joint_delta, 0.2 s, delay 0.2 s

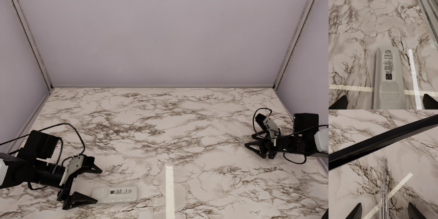R joints -6 99 33 20 -44 -36, 359 -324 31, 57 64 -52, 74 -67 -1, 58. L joints -21 69 20 -9 50 50, 169 201 56, 6 -84 -54, -100 -7 0, 92. Camera -167 13 628, 76 -2 -64, -1 -100 1

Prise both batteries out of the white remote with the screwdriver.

R497528481553497508481 L503555457587505507487
